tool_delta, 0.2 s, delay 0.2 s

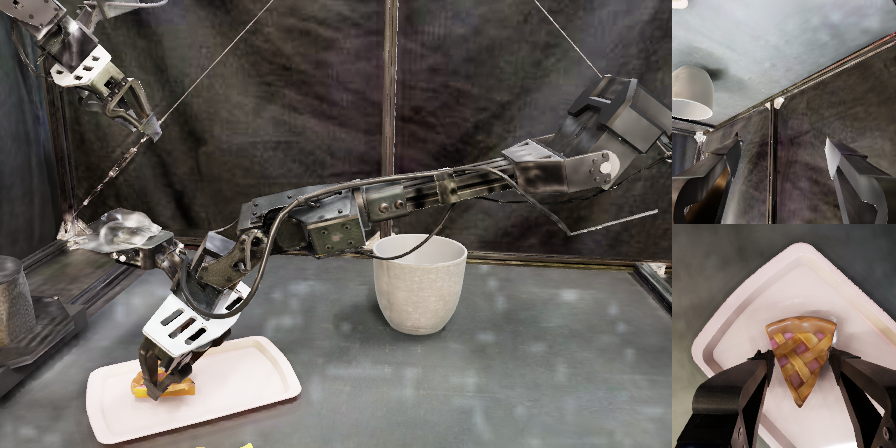R -184 361 570, -51 84 20, 36 -1 93, 41. L -253 122 778, 55 72 42, -60 0 80, 63. Camera 392, 0 31 95, 100 0 0

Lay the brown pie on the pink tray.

R504503507501503502459 L500500500500500500500
